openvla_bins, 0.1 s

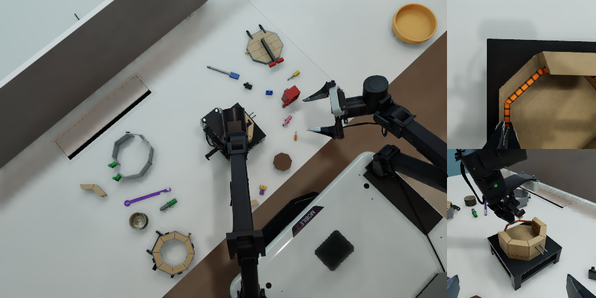R 249 -100 1014, -96 14 24, -9 -97 23, 88. L 1 -32 1121, -21 -7 98, 78 -61 12, 4. Camera 1200, -2 -22 -98

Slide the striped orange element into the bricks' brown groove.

128 128 128 128 128 128 255 130 127 128 129 129 129 0
